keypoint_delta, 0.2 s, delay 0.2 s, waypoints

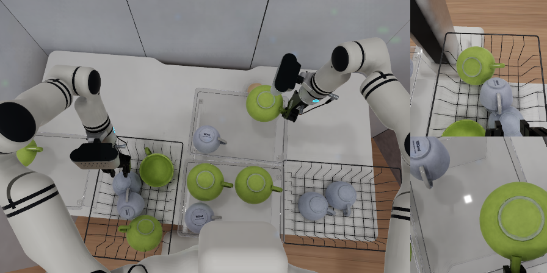R 235 828 323, -13 99 4, 34 0 94, 12. L -238 841 151, 4 92 -38, -100 5 1, 31. Camera 1032, 0 96 29, 100 0 0

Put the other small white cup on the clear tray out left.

R502515501506501511498501488 L500505503492497493501499495
